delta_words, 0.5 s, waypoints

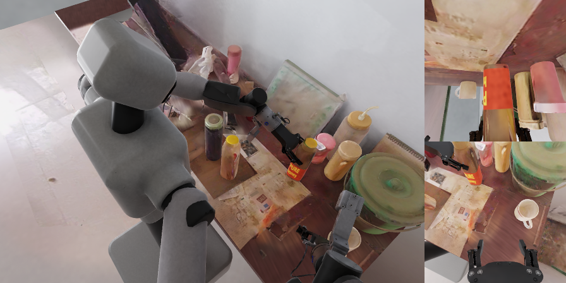R 276 715 211, 25 83 50, 86 4 -51, 70. L 316 794 515, 70 47 -54, 61 0 79, 59. Camera 937, 0 81 59, 100 0 0

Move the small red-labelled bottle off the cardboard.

L right 3 down 20 near 6 tipaway 0 close 18
